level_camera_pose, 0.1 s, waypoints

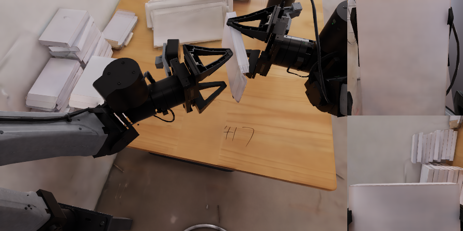R 89 321 336, -92 0 40, 2 100 5, 86. L 60 327 259, 93 -3 36, -2 -100 -5, 98. Camera 546, -9 88 46, 100 10 0
R522580334408500540502600505086 L515582315593497536498400495098

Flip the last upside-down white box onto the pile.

R522580334408501539503600505083 L511582315595496530497400496098
